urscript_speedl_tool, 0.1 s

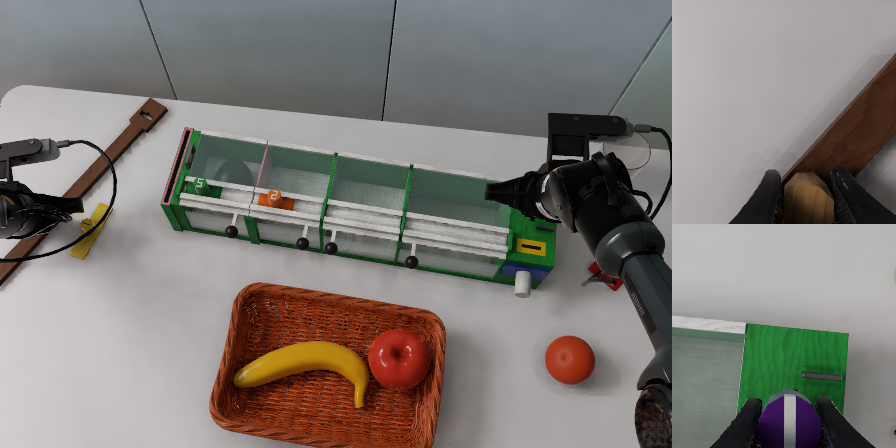R 266 786 397, 7 89 44, 100 -4 -8, 22. L -436 911 421, -6 94 35, 98 -1 19, 18. Camera 939, 0 91 41, 100 0 0

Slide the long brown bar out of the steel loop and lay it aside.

speedl(in_tool([-0.001, 0.002, 0.018, 0.00, 0.01, -0.03]), a=5) # right
rq_move(229) # right
speedl(in_tool([0.000, 0.000, 0.000, 0.00, 0.00, 0.00]), a=5) # left
rq_move(244) # left
